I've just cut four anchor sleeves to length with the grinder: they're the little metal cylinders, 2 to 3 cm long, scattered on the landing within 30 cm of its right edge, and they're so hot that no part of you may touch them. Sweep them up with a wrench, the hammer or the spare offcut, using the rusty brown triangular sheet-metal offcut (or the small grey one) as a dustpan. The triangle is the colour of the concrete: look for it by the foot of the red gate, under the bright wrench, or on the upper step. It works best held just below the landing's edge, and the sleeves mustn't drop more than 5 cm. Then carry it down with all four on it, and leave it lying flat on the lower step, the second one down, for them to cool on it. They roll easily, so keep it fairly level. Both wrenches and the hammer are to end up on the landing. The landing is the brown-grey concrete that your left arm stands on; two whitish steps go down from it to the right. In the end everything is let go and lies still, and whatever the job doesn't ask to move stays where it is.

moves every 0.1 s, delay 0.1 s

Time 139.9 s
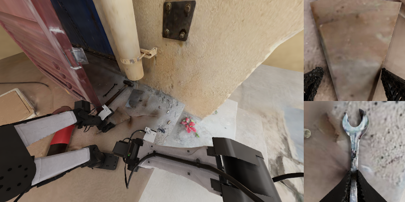C554 R489641269506595529593505464011 L423641308530590531573499432094

R503503502 L501505496
R503503502 L501505496
R503503502 L501505496
R503503502 L501505496
R503503502 L501505496
R503503502 L501505496
R503503502 L501505495
R503503502 L500505495
R503503501 L500505495
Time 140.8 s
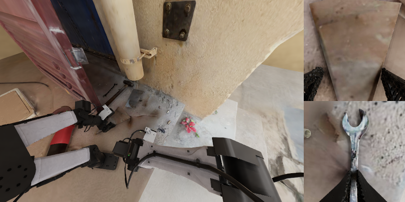C554 R489641269506595529593505465011 L424642308530590531573500431094

R503503501 L500505495
R503503501501500499514 L501504494497499500486
R503503501 L502504493497499500486
R503503501501500499520 L501504493497500500460
R507503499499500497508 L501504493497500500460
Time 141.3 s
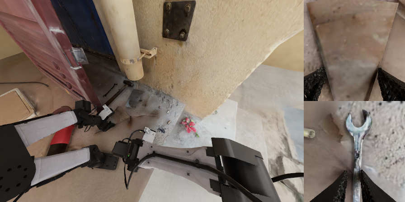C554 R488641270504595532593508465027 L424642309530590531573500432083

R509503498498500496500 L501504494498500500460
R510503496498500495500 L501504494498500500460
R510503496498500495500 L501504494
R510503496498500495500 L501504493
R510503496497500495500 L501504493
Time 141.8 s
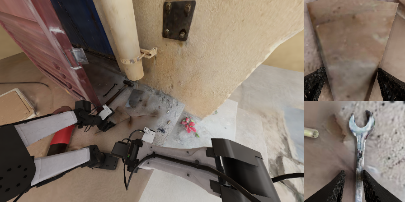C554 R487641270503595533593509465031 L424642309530590531573500432083

R510503496497500496500 L501504493
R510503496497500496500 L501504493
R510503496497500496500 L501504494
R510503496497500496500 L501504494
R510503496497500496500 L501504494
R510503496497500496500 L501504494
R510503496497500496500 L501504493
R510503496497500496500 L501504493
R510503496497500496500 L501504494
R510503496497500496500 L501504494
R510503496497500496500 L501504494
R510503496497500496500 L501504493
R510503496497500496500 L501504493
R510503496497501496500 L501504494
R510490496497500496508 L501504494
R510476496497500496508 L501504494
R514462497498499496516 L501504494
R513448498499497497512 L501504493
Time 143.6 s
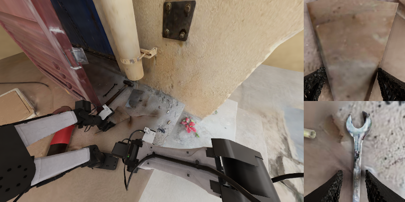C554 R489640270506595532594506465041 L424642309530590531573500432083

R512442499499496500506 L501504493
R524437503502490502508 L503489493
R535435506505484503508 L504475492
R542446507506481502510 L506460492498499501490
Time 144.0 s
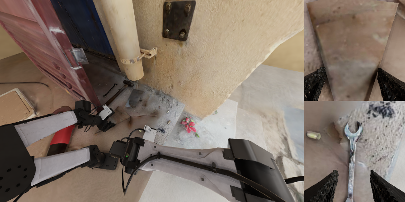C554 R492631269506594532595504470055 L424641308530590531573499432083

R541460508506481500506 L507448497
R535472508506482500500 L507440503502499501490
R523478507505486502500 L505452503502498501490
R523475508506484504505 L514457500501494500490
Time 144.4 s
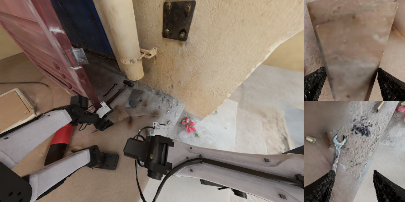C554 R506622271504593537599501487063 L426628307528591530573500432083

R525471510507481506505 L522460498501489499490
R525472509507483506500 L521461501503488499490
R527470510508481506506 L521472507504482499490
R528471510509478506506 L521485510504477499490
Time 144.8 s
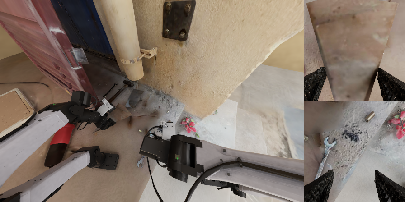C554 R515618272496591541600503503070 L434622304525593528577498436083

R524476509508482505500 L517490511504479499490
R525474509508481505505 L517492516505476500490
R526474509509478505505 L518492520506473500490
R523478507507481505500 L517491522507478500490
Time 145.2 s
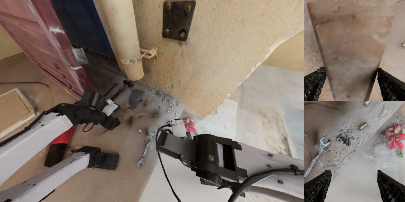C554 R526615275490589545598501519077 L441623303518594527586498449083

R524476505507479506506 L519486526509476499490
R524477504507476506506 L522480530511473498490
R521482502505480505500 L521477530513478498490
R521479501507477505505 L525474532514476497490
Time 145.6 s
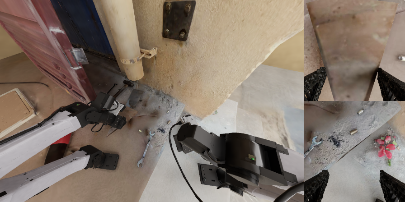C554 R538610278482586548595501533083 L449626303511596527593500463083

R523479500507474504505 L527474534514473497490
R521484498505478504500 L524476530513478497490
R520482496506476504505 L525478528512475497490
R518484494506473503505 L524480525512473498490
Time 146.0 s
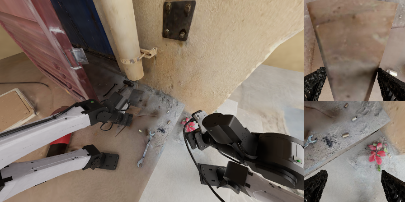C554 R546606281475583549589500546089 L455625305503595531598503481083

R519486494505475504505 L533481525511471498490
R513485492506475504500 L534481523511469498490
R498488489505477505500 L532481523511468498490
R490488488505481505500 L530482522510468499490
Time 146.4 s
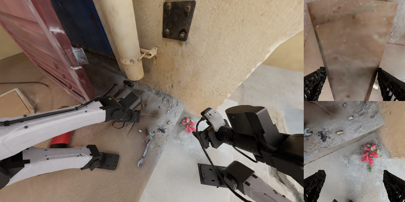C554 R556605282471583547584498554093 L465625308496594533600504500083

R487487490505486506500 L529483520510468500490
R489487492505490506500 L528484518509468500490
R490487494505492507500 L527485516509469501490
R491487495505493507500 L526485515508469501490
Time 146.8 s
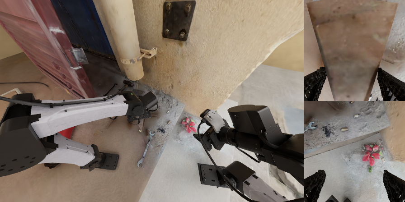C554 R555605281467584544578498562093 L479625312486593533595504531083

R491487495505494507500 L524486514507469502490
R492487496505495507500 L523487513507470503490
R492487496505496507500 L519497511506474502490
R493487496505496506500 L513506508505479502490
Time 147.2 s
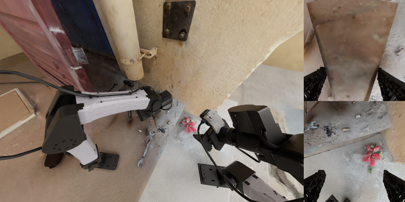C554 R554605281467584543578498563093 L490626315479593531585502553083

R493487496505496506500 L506509506505484502490
R493487496505496506500 L498508504504490504490
R493487496505496506500 L496505504504494504490
R493487496505496506500 L494503504504497503490
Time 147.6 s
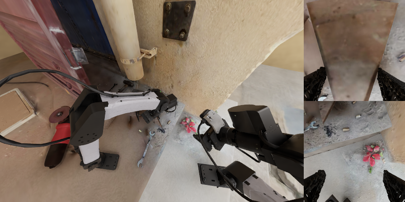C554 R554605281466583544578499563093 L493633315473592527576503565083

R493488496504496506500 L493504504503498504490
R494492498503497504500 L493505504503499504490
R496495499501498503500 L494504505503500504490
R497496500 L494501505503500504490
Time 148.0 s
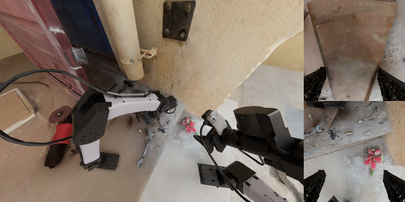C554 R553602280462580546576499565093 L492635314472592527575503566083

R498496500 L495499505503500503490
R498496501 L496497506504500503490
R499496501 L497493506504500502490
R499497501 L497489507504501502490
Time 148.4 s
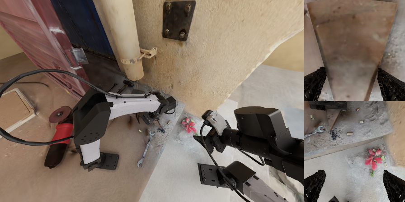C554 R553602279461580545576500565093 L492636314472592527575503566083

R499497501 L498486507504501501490
R499496501 L498486507504501501490
R499497501 L498486507505501501490
R499497501 L498486507504501501490
R499497501 L498486507504501501490
R499497501 L498486507504501501490
R499496501 L498486507504501501490
R499496501 L498486507504501501490
R500497501 L498486507504501501490
R500497501 L498487507504501501490
R500497501 L499487506504501501490
R500497501 L499488505503501500490
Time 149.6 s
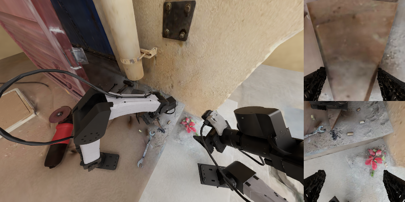C554 R553602279460580545575500566093 L492636315471592528575503566083

R500497501 L499488504
R500497501 L500488504
R500497501 L500488504
R500497501 L500488504
R500497501 L500488504
R500498501 L500488504
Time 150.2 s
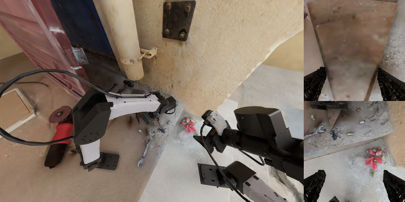C554 R553602279460580545575501566093 L492636315471591529575503566083

R500498501 L500489503
R499498501 L499492502
R499498501 L498496501
R499498501 L498499500
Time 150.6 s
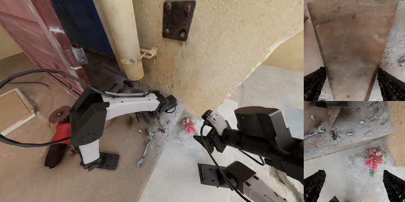C554 R553602279460580545575501566093 L492633316473591531575500566083

R499498501 L498500500
R499498501
R499498501
R500498501
R500498501
R500498501
R499498501
R499498501 L498511499499499502490
R500498501 L496522498498499503490
R500498501 L496528498498499503490
R500498501 L496533498498499503490
R500498501 L496536497498499503490
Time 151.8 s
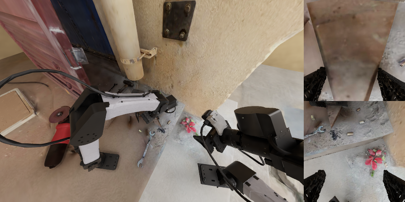C554 R553602279460580545575501566093 L492633316472591531575501566083

R499498501 L496536497498499503490
R499498501 L497534498498500503490
R500498501 L497532498
R500498501 L497529498499499502514
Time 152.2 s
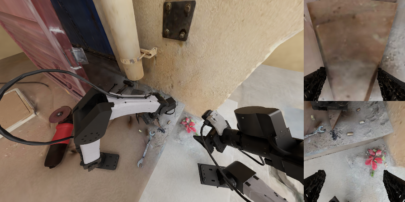C554 R553602279460580545575501566093 L492637316472591530575502566083

R500498501 L496526497499499503500
R500498501 L496523497498499503500
R499498501 L497524496498499502492
R499498501 L497524496497499502491
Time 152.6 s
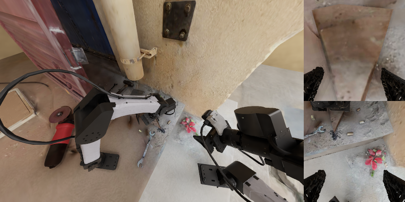C554 R553602279460580545575501566093 L492638316471590532576501565091

R500498501 L497524495497499502494
R500498501 L497524495497499502500
R500498501 L497524495496499502500
R499498501 L497524495496499502500
R499498501 L497524495496499502509
R500498501 L497524494496499502509
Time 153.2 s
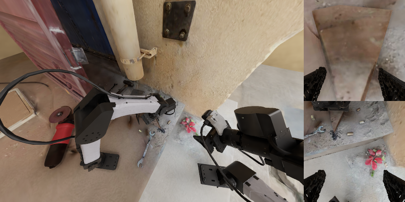C554 R553602279460580545575501566093 L492638317471590532576501565089

R500498501 L497525494496499502506
R500498501 L497522494497499502500
R500498501 L498519494497499501500
R499498501 L498518495497499501500
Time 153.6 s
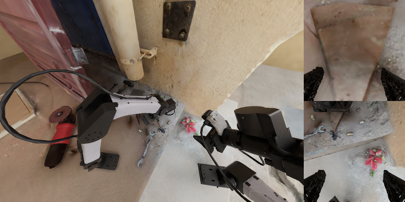C554 R553602279460580545575501566093 L492640317470590532576502565094

R499498501 L501509497498499499500
R500498501 L505500499499498497500
R500498501 L506486497499498497500
R500498501 L507471495499499497500
R499498501 L506453490
R500498501 L503439484498500498500
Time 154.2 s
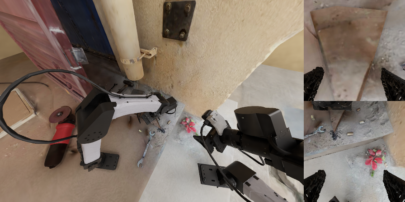C554 R553602279460580545575501566093 L493634318472590533576500565094

R500498501 L497446470497507500494
R500498501 L489460458496514503494
R499498501 L485480460495514505500
R500498501 L486496460496518506492
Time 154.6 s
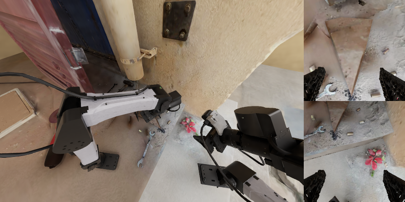C554 R553602279460580545575501566093 L494618312477590536580497559089

R500498501 L490504462498521504492
R500498501 L492505457498525503488
R499498501 L499500457500527499492
R499498501 L502499458500527497489
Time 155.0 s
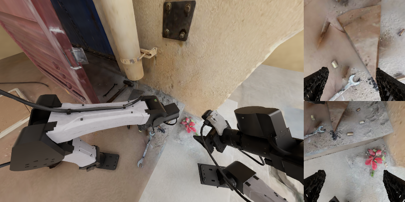C554 R553602279460580545575501566093 L489618298479590538591504541076

R500498501 L501501458499527497493
R500498501 L501502458499527497489
R500498501 L501503457498527497492
R499498501 L501503455498527497488
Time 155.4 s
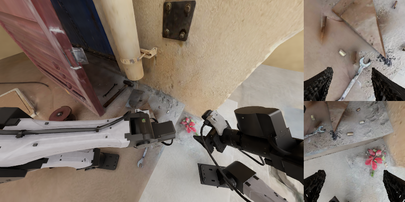C554 R553602279460580545575501566093 L487616285491590543599504513062

R499498501 L501504454497526497492
R500498501 L500504453497526498489
R500498501 L499505453496526499493
R500498501 L497512457496522498491
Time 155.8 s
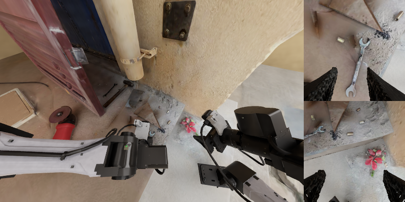C554 R553602279460580545575501566093 L486615269506590543598503481046

R500498501 L496518463496516498494
R499498501 L496521470496511498500
R499498501 L501517477496507498500
R500498501 L502517483496503497500
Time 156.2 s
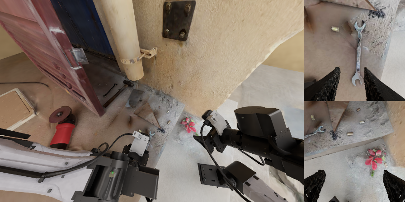C554 R553602279460580545575501566093 L483619261511590542593505465041

R500498501 L502517487496501497500
R499498501 L501519489496500498500
R499498501 L501517490496499498500
R499498501 L502517490496499498500
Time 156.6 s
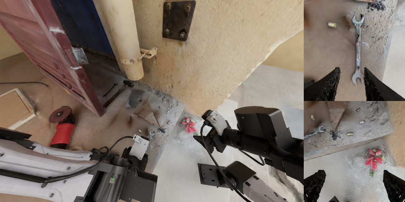C554 R553602279460580545575501566093 L483621260512590542593505463041

R500498501 L501518490497499499500
R500498501 L501516490497499499500
R500498501 L501514491497499500500
R499498501 L501513493497499500500
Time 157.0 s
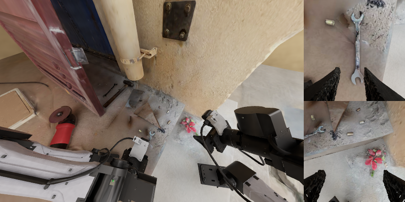C554 R553602279460580545575501566093 L483623258513590542593504462041

R499498501 L502510493497499499500
L503508493496500498500
L502508493496500498500
L502508493496499498500
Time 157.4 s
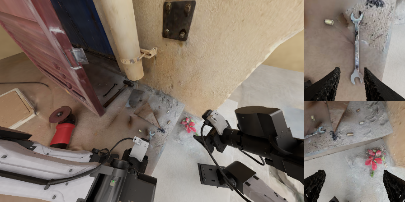C554 R553602279460580545575500566093 L483623258514590542593503462041

L501508493496499499500
L501508493496500499500
L501508493496500499500
L501508493496500499500
L501508493496499499500
L501508493496499499500
L501507493496500499500
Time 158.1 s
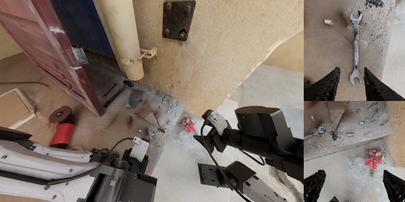C554 R553602280460580545575500566093 L483623258514590541593503462041

L500507493497500499500
L500507493497499499500
L500507494497499499500
L500506494497499499500
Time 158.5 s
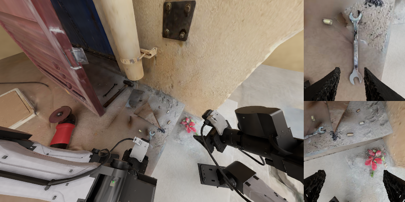C554 R553602280460580545575500566093 L483623258514590541593503462041

L500506495497499499500
L500506495497499500500
L500506495497499500500
L500506495497499499500
L500506495497499499500
L500506495497499499500
L500506495497499500500
L500506495497499499500
L500505495497499500500
L500505495497499500500
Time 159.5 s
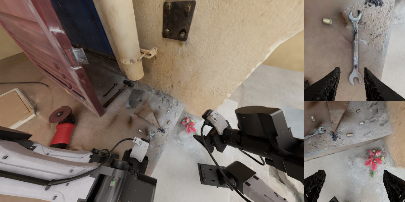C554 R553602280460580546575500566093 L483624258514590541593502462041

L500505495497500500500
L500505495497500500500
L501518495496500501500
L501531496496500503500
L502539497496500503500
L505540498496500502500
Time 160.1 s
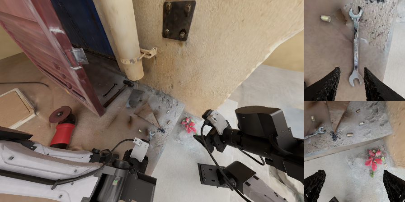C554 R553601280460580546575500566093 L483628258513590541593503462041

L507528498496500500500
L508522497496500499500
L506520497497500499500
L503521497497500500500
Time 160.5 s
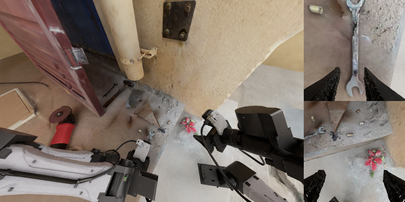C554 R553601280460580546575500566093 L484635258513591540593503463041

L500520498
L501518498
L501518498
L500515498
